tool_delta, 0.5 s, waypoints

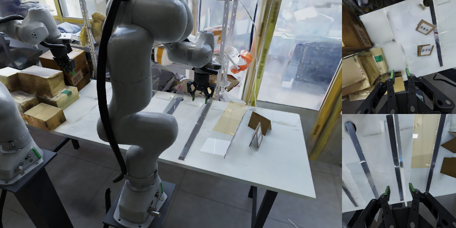R 146 599 978, 0 100 0, 92 0 -38, 64. L -562 512 1142, 10 98 19, 88 0 -47, 40. Camera 775, 0 57 82, 100 0 0

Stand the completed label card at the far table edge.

R496706510501500503499 L500500500500500500501
